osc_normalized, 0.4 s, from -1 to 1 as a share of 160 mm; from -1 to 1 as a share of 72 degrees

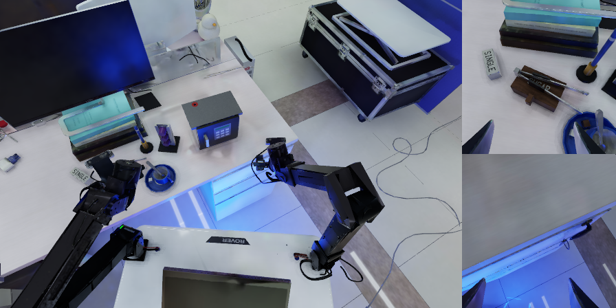R 370 -155 20, 64 7 -77, 10 -99 0, 70. L 194 363 177, 60 51 -61, 65 -76 0, 69. Camera -105 -2 873, 50 1 -87, 6 -100 2

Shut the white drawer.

done
